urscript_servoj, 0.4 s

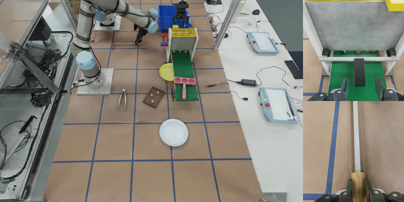R joints 122 -61 102 -106 -76 -154, 299 46 27, -50 -2 -87, -3 100 0, 22. L joints -92 -123 -85 -60 45 90, 669 23 176, -1 -71 -70, -100 2 0, 46. Camera 427 -1124 998, 0 50 -87, 100 -1 -1
servoj([2.1283, -1.0582, 1.7848, -1.8444, -1.3256, -2.6929]) # right
rq_move(190) # right
servoj([-1.6071, -2.1516, -1.4862, -1.0451, 0.7837, 1.5645]) # left
rq_move(122) # left

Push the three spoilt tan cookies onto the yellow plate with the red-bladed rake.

servoj([2.1287, -1.0887, 1.7708, -1.7998, -1.3257, -2.6932]) # right
rq_move(255) # right
rq_move(121) # left
